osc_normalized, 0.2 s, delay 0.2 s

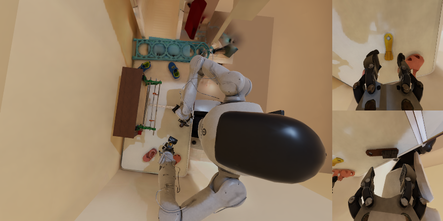R 145 -44 84, -24 22 -95, -67 -74 0, 73. L 268 204 79, -7 -18 -98, -93 37 0, 48. Camera 323 -55 1189, 1 -4 -100, -99 -12 0

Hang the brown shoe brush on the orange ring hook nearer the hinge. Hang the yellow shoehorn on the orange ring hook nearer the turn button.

[-0.014, 0.001, -0.006, 0.000, -0.009, 0.028, -0.23, 0.000, 0.000, 0.000, 0.000, 0.000, 0.000, 0.18]
